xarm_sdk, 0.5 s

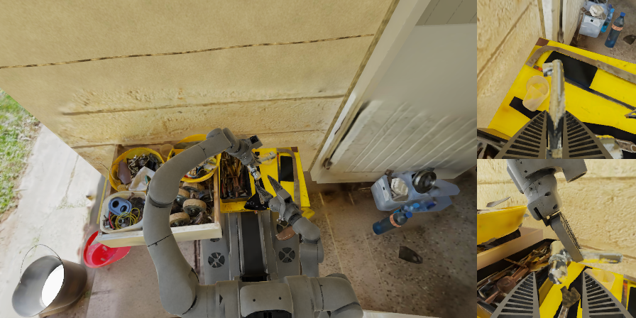R 477 -68 146, 85 44 -29, 46 -89 0, 67. L 599 -59 131, 16 -46 -87, -94 -33 0, 22. Camera 5 53 1199, 50 -1 -87, -6 -100 -2
right.set_servo_cartesian([477.4, -68.3, 145.7, 179.7, -73.0, 27.7])
right.set_gripper_position(473)
left.set_servo_cartesian([599.3, -58.8, 131.1, 180.0, -29.2, -70.7])
left.set_gripper_position(156)

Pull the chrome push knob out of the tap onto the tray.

right.set_servo_cartesian([508.0, -49.4, 127.9, 179.5, -72.9, 27.9])
right.set_gripper_position(479)
left.set_servo_cartesian([600.8, -60.8, 134.1, 180.4, -29.6, -71.0])
left.set_gripper_position(0)
